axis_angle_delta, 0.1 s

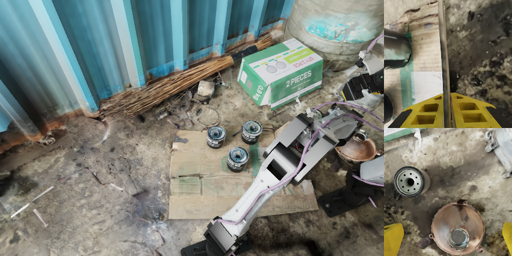R 239 -357 203, 32 -4 -95, -10 -99 0, 94. L 212 -128 66, 51 21 -83, -34 -84 -42, 3. Camera -149 360 842, 56 -20 -81, -34 -94 0

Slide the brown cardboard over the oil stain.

right position: 0.0 0.0 0.0; gripper: 9.4
left position: -0.4 1.6 -0.1; rotation: 0.93 0.36 -0.02 4.6; gripper: 0.0
